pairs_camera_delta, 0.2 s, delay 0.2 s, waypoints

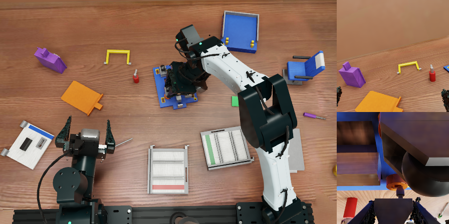R 3 -71 925, -52 40 76, 20 92 -35, 30. L -206 26 746, 2 -92 40, 97 11 22, 90. Camera 899, 0 -33 -95

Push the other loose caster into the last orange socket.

R: position x=-1 y=+0 z=+3 rotation rx=+0.6 ry=-0.1 rz=+0.6 grip=-11 | L: position x=+0 y=+0 z=+0 rotation rx=+0.1 ry=-0.1 rz=+0.0 grip=+1
